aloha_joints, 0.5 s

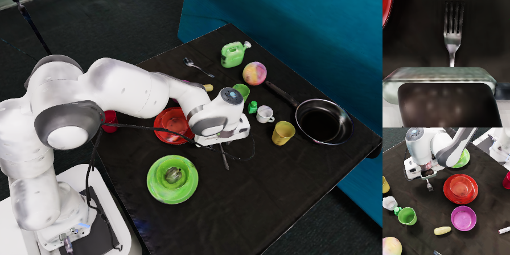R joints -7 21 -6 -116 3 136 -37, 581 -129 38, -2 0 -100, 93 -36 -2, 46. Camera 230 -435 860, 31 44 -84, 82 -57 0
[-0.113, 0.363, -0.104, -2.020, 0.060, 2.373, -0.649, 0.58]

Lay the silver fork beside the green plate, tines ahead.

[-0.121, 0.398, -0.098, -2.026, 0.073, 2.434, -0.668, 0.57]
